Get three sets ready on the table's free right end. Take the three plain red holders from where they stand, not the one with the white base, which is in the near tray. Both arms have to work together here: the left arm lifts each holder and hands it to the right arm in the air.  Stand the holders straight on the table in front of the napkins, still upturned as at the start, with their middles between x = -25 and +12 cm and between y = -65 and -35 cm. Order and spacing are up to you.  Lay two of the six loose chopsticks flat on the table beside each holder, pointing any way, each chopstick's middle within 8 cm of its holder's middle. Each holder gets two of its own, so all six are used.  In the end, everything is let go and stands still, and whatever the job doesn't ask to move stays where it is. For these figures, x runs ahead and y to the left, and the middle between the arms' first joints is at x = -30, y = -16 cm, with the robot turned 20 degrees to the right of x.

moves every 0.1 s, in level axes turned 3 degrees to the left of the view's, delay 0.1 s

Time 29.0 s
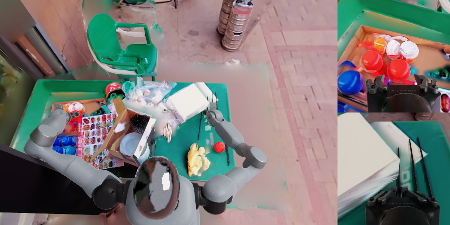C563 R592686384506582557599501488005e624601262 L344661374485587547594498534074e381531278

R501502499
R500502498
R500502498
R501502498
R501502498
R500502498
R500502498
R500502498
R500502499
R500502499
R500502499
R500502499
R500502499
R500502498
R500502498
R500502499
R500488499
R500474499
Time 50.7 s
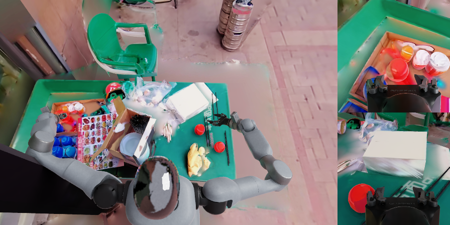C563 R594668364451566556581510558066e640585241 L322661373478584550591499542074e376541274

R515505533493525495494
R515505533493526495491
R517505533492526494494
R514504531492524495492
R514503531493523496495
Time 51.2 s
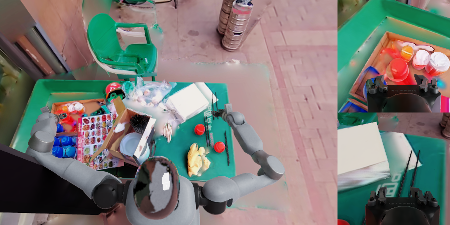C563 R604672381489579560599505512054e635591249 L322661373478584550591499542074e376541274

R511503524495517497495
R508502518497512497500
R507502508498506498500
R501501503e499495506
R502501500
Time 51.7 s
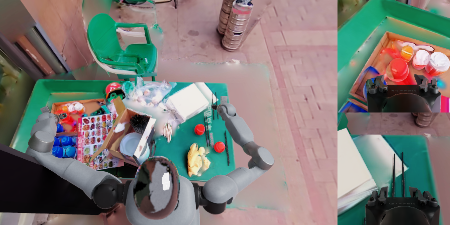C563 R607673388503582557600502493050e629594260 L322661373478584550591499542074e376541274

R502500500
hold
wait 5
R501508509 L498503504500502500500
R501516518 L495507509500504500500
R501523519 L490510513500505501500
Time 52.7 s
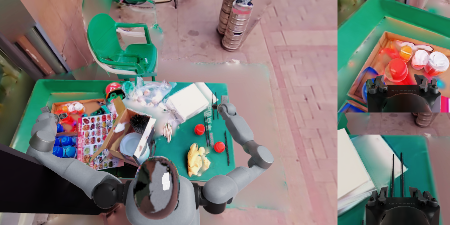C563 R607676392502582557600502493050e627593263 L322663375480584551592498539074e377544277

R503525517e486497523 L487512515500505501500
R504521509e492493517 L488512512500504501500
R504513503 L489511509
R501509500 L492512506
R499509500 L495512506
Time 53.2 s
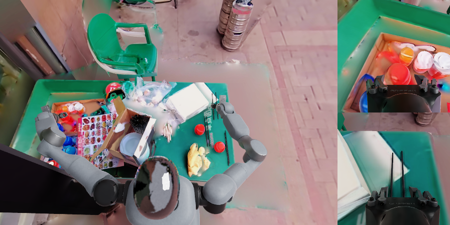C563 R608684396503582557600502493050e623593270 L319670380483584552594498534074e381554284

R499507499e500493505 L496511504
R499505498e501489506 L496509504
R500502498499500499460 L497505502500500501460
R501502498499500499460 L498501501500500501460
R501502498499500499462 L499499501500500500460
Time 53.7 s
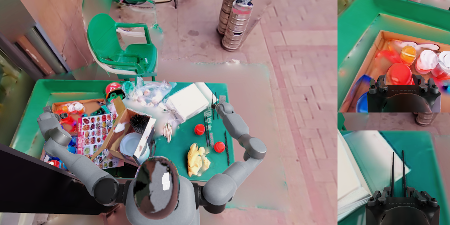C563 R608685397503582557600502492020e623591271 L317674381483584551594499534053e383560287

R500502498500500499480 L500499500500500500460
R500502499500500499490 L499499500500500500460
R499502499500500500490 L499499500500500500460
R500502499499500500490
R500502499
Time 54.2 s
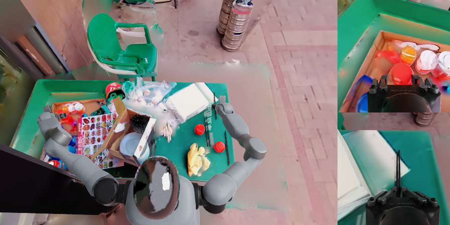C563 R608685396503582557600501492011e623591271 L318674381483584551594498534054e383560287

R500502499
R499502498
R499502498
R499502498
R499502499
R499502499
R499502499
R499502498
R499502498
R499501499
R499502499
R499502499
R499486499 L500490500
R500471499 L500480500
R500447503 L502468500
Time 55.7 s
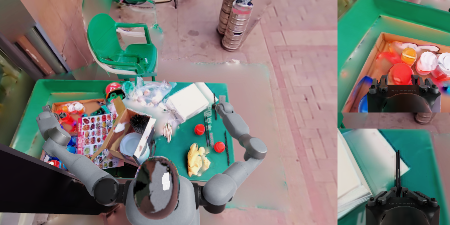C563 R608682395504583555600501492011e625588270 L317669382482584552594499534054e382555285

R499433504 L504462498
R481438494e517473490 L505455500
R464450483e515477488 L507453499
R447475470 L514453498500503499490
R441489466 L521455496500505499490
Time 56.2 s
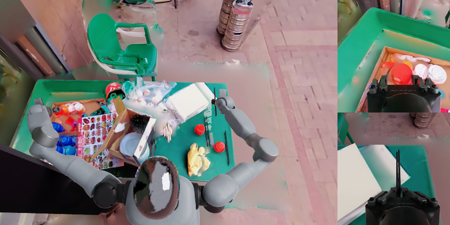C563 R598657389505583556600501490011e631580266 L318645381482584552594500533054e379538277

R437499461 L531462493500507498490
R437499462 L538466491500508498490e505459480
R438498462501497501490e498503503 L545473488500510499490e510458483
R437498462501497501490e495504507 L548475488499511500490
R438498461 L550480486499511499490
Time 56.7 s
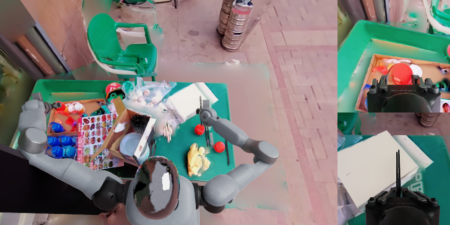C563 R569657370504582556600501492011e630583266 L335626377490584554598500519054e381518267

R436498461 L550479487499512499490
R437500460 L550479487500512499490e517467487
R438500460 L549478487500511499490e520467489
R438500460 L548479485499511499490
R438500461 L548479486499512499490
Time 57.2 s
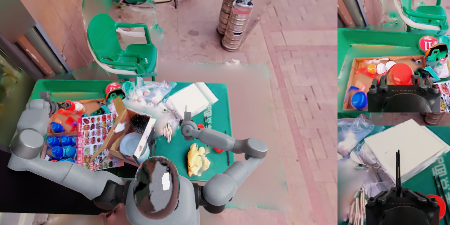C563 R540657350504582557600501492011e621590274 L358614371502584555600499499054e388503258

R441505463500497501490 L548478487499512499490
R445510464 L548478487500511500490
R463526474 L549480487500512500490e521476487
R477538484 L551482486499513499490e521478489
R493546493 L549484485499513500490
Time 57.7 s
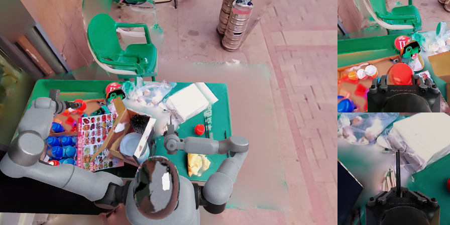C563 R518666337502582557600502495011e607600281 L382602365513584553597499477054e395492250

R498546496e494510498 L551485486500513500490
R502537499e496505500 L554486486500514499490
R502528500 L553488486500514499490
R501520500 L552491486500515500490
R501517499 L554492486500515500490
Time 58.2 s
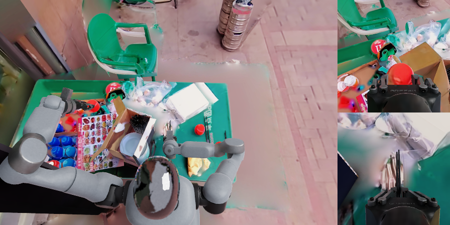C563 R517683336502582557600501495011e604605280 L407595358525584548589499454053e402486244

R500508500500501500514 L554494486499515499490
R500504499499501500513 L554496485499516499490
R501504498499500500510e499494506 L553498486500516500490
R500504497e499492507 L554499485500516500490
R500491497 L554501485500517500490
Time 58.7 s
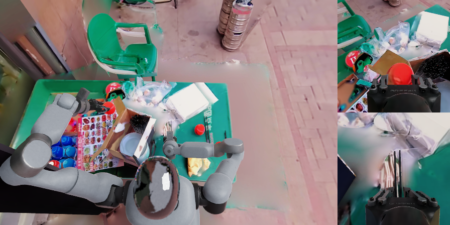C563 R517684337502582558600502494021e606603280 L433593352537584540573499432053e406483243

R500477496 L553502484499517500490
R506457497503492502507 L553502484499516500490
R511445498506485504506 L553502485500516500490
R520451494507480505513 L553503484499517499490
R521459491509475507510 L553502484499517500490
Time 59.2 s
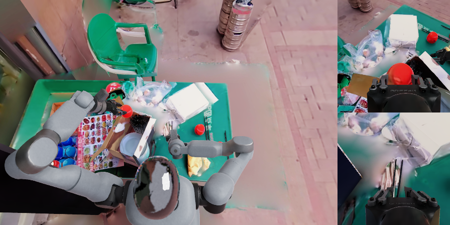C563 R520665334486579560599506515030e619591273 L459593345548584527550499414053e410482247

R528468488509475506515 L552501485499516500490
R529471487508476505510 L553501484499516500490
R529472488508476505515 L551502484500516500490
R531473490508476505510e528469429 L552502485500517500490
R531474492508476505515e518476437 L551504485499517500490
